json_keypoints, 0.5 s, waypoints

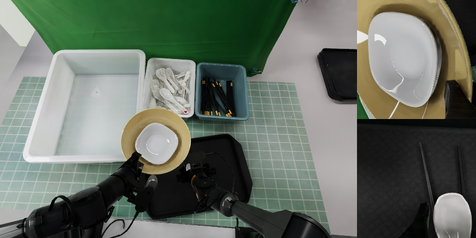R 242 -77 38, 49 13 -86, 26 -97 0, 62. L 193 98 226, 55 -22 -81, -72 38 -59, 5. Camera 63 -19 845, 44 1 -90, 6 -100 2
{"right": {"points": [183.1, -93.1, 141.8, 231.1, -37.9, 38.4, 252.4, -116.6, 38.3]}, "left": {"points": [126.8, 125.1, 322.9, 183.5, 103.1, 218.7, 201.7, 93.6, 233.7]}}

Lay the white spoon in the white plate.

{"right": {"points": [182.3, -90.5, 127.3, 229.4, -37.0, 22.4, 250.9, -116.0, 23.7]}, "left": {"points": [129.5, 122.9, 329.8, 190.1, 96.4, 229.2, 204.2, 89.4, 241.5]}}
